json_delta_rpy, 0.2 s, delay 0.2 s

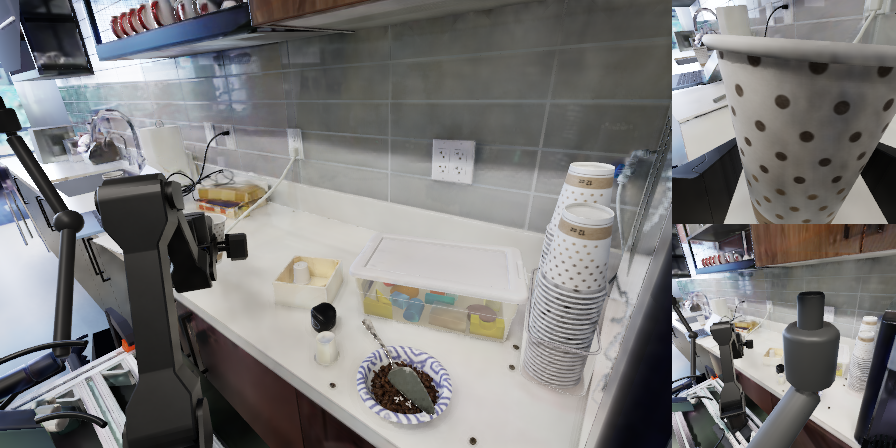R 306 438 130, 56 81 -17, 81 -58 -8, 70. Camera -52 -325 493, 68 62 -40, 66 -75 -6

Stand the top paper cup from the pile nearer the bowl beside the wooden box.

{"arm": {"position": {"x": -1.8, "y": 1.9, "z": -22.0}, "rotation": {"roll": -0.4, "pitch": -0.8, "yaw": 0.7}, "grip": 0.81}}
